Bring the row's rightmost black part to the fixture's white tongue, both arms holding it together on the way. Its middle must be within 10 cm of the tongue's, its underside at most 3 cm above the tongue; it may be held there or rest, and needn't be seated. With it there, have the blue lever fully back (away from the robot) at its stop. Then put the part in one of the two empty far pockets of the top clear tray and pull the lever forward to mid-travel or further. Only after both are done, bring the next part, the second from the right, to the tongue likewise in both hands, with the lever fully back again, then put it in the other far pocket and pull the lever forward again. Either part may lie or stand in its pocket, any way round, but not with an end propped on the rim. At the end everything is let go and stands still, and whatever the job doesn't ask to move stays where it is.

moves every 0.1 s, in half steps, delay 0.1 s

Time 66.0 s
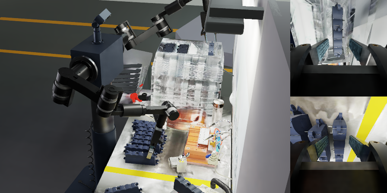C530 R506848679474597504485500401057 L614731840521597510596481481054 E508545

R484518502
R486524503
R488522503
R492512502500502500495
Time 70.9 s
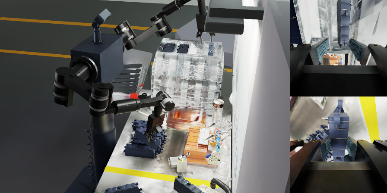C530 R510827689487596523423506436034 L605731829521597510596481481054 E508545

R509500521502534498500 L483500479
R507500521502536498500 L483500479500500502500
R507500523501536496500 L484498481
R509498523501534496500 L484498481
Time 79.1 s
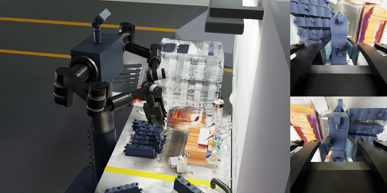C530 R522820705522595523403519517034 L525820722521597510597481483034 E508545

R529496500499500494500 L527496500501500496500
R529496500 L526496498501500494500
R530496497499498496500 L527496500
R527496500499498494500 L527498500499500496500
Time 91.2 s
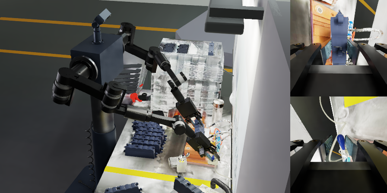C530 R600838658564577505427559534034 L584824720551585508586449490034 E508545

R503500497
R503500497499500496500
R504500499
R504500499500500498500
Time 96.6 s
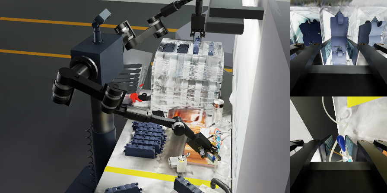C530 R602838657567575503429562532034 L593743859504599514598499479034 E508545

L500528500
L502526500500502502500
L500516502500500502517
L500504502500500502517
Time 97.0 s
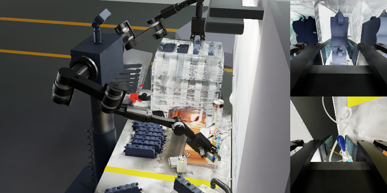C530 R602838657567575503429562532034 L594748859503599514597500478035 E508545

L500500500500500500514
hold
hold
hold
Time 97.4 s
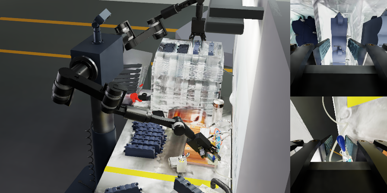C530 R602838657567575503429562532034 L594748859503599514597500478049 E508545

hold
R489506505503500503500 L500490498
R479510509504500509500 L500480498
R475510510505498513500 L499476496500500498500
R478508511507498511500 L499480496
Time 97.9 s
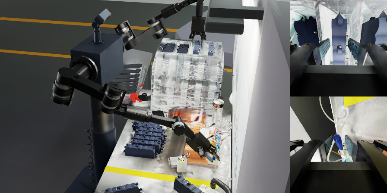C530 R600839658564577505426559533034 L593746859503599513598500478049 E508545

R476506512507500511500 L500480498
R474504512505500513500 L500478498500500498500
R475504510505500511500 L499478496
R478502511504500509500 L499482496
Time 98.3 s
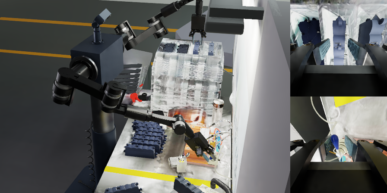C530 R595840660557582508422551536034 L593742858504599513598499478049 E508545

R479500515504500509500 L500484498500500498500
R482500512504500507500 L500484498
R484500510502500508500 L500486498
R486488503501500504522 L500484498500502498507
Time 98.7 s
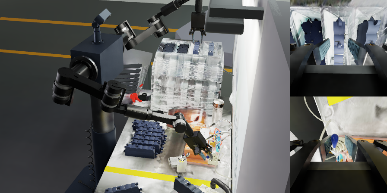C530 R591840663552585511419545537034 L593739858505599513598498479049 E508545

R489478498500498500522 L500478498499502496507
R490476490498498500517 L500478498500500498506
R490476494 L497480497
R490476492 L499478496500500498500
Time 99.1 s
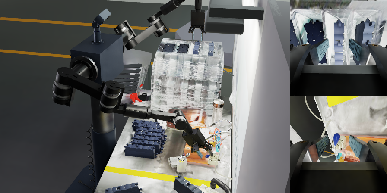C530 R588836663551585511418544537055 L593734857506599512598496478054 E508545

R490476492 L499478496
R494486493 L500488498
R499496496
hold
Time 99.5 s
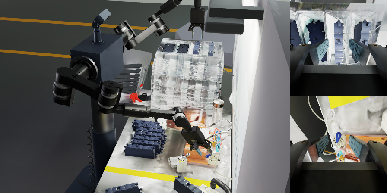C530 R587832662551585511418544537055 L593731857507599512598496478054 E508545

hold
hold
hold
hold
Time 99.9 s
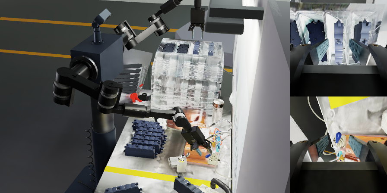C530 R587832662551585511418544537055 L593731857507599512597496478054 E508545

hold
hold
hold
hold
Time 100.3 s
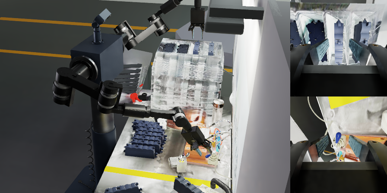C530 R587832662551585511418544537055 L593731857507599512597496478054 E508545

hold
hold
hold
hold
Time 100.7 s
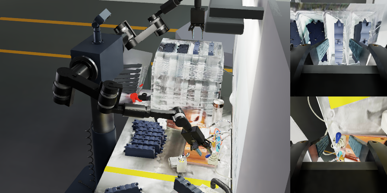C530 R587832662551585511418544537055 L593731857507599512597496478054 E508545

done
